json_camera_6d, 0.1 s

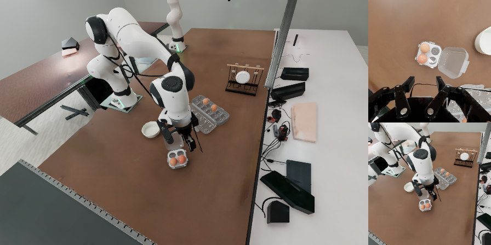R 18 109 733, 15 64 76, -45 -64 63, 63. Camera 752, -11 -65 -76
{"arm": {"position": [0.018, 0.109, 0.733], "rotation": [-0.880, 0.432, -0.197, -0.452, -0.636, 0.625], "gripper": 0.063}}

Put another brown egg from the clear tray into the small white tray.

{"arm": {"position": [0.069, 0.046, 0.778], "rotation": [-0.874, 0.420, -0.243, -0.475, -0.636, 0.609], "gripper": 0.062}}
